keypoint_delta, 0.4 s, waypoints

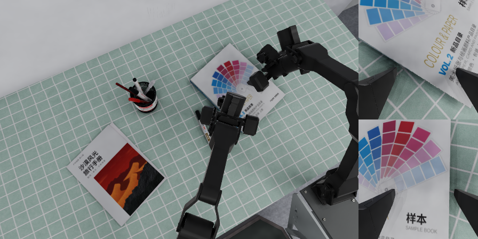R 283 872 413, -42 90 14, 70 22 67, 86. L 179 879 260, 30 84 45, 94 -18 -28, 86. Camera 908, -1 96 27, 100 1 0

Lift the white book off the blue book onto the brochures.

R494500493499500503500498502 L507499505498500503497498501
